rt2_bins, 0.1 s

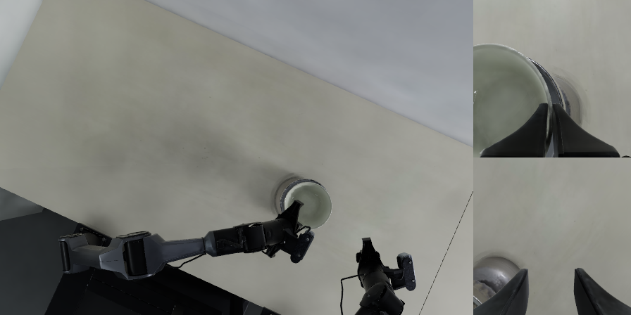R 305 -398 203, 23 -5 -97, -81 -56 -17, 36. L 308 -207 160, 25 -51 -82, -95 3 -30, 4. Camera 373 -3 1327, 3 1 -100, 42 -91 0

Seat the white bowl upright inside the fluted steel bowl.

0 128 128 128 128 128 128 160 128 128 125 128 128 128 255
